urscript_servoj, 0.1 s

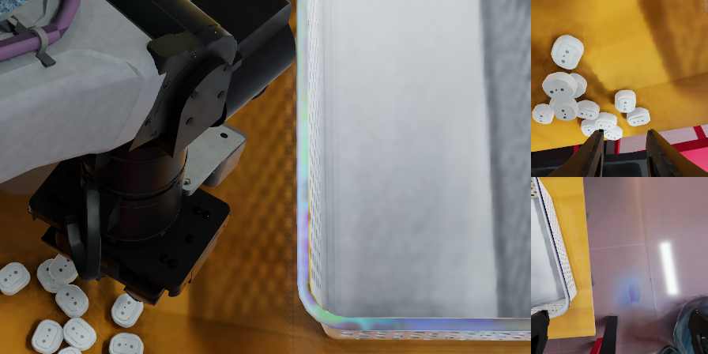R joints -12 75 90 -79 -6 -12, 273 -270 300, 45 1 -89, 2 -100 0, 90. L joints -26 93 54 -65 3 -12, 181 135 59, -24 6 -97, -22 -98 -1, 27. Camera 25 -6 770, 33 10 -94, 29 -96 0
servoj([-0.2178, 1.3031, 1.5660, -1.3840, -0.1071, -0.2141]) # right
rq_move(0) # right
servoj([-0.4454, 1.6261, 0.9415, -1.1299, 0.0478, -0.2154]) # left
rq_move(177) # left

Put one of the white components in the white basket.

servoj([-0.4544, 1.6363, 0.8937, -1.0615, 0.0494, -0.2166]) # left
rq_move(178) # left
